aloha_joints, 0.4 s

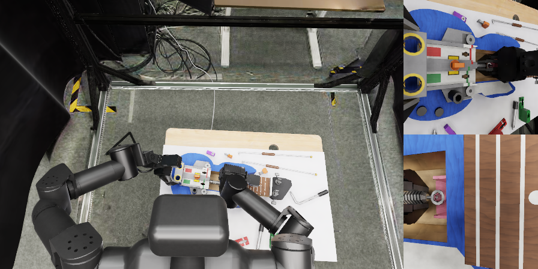R joints -15 -24 55 -89 -146 -51 -59, 327 -129 32, -1 15 -99, -99 12 3, 18. L joints -46 44 -87 -92 20 15 -37, 350 71 124, -7 -60 -79, -99 11 0, 88. Camera 59 -16 1364, 36 -1 -93, 3 -100 2
[-0.799, 0.774, -1.527, -1.598, 0.356, 0.258, -0.642, 0.83, -0.257, -0.418, 0.964, -1.547, -2.543, -0.882, -1.028, 0.17]

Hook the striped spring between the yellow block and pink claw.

[-0.798, 0.772, -1.528, -1.599, 0.353, 0.257, -0.638, 0.44, -0.251, -0.419, 0.964, -1.551, -2.544, -0.878, -1.013, 0.31]
